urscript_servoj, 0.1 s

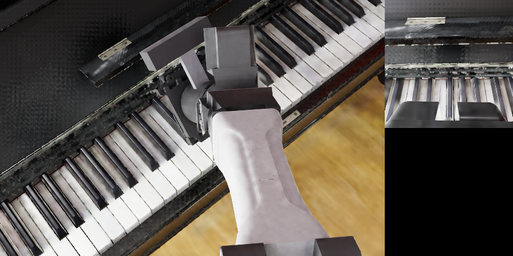R joints -24 120 89 -22 -24 -25, 482 -162 51, 67 14 -72, 17 -99 -3, 0. Camera 145 12 751, 41 -22 -89, -48 -88 0
servoj([-0.4265, 2.0907, 1.5614, -0.3857, -0.4195, -0.4385])
rq_move(255)

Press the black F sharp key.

servoj([-0.4163, 2.1112, 1.5410, -0.3246, -0.3932, -0.4346])
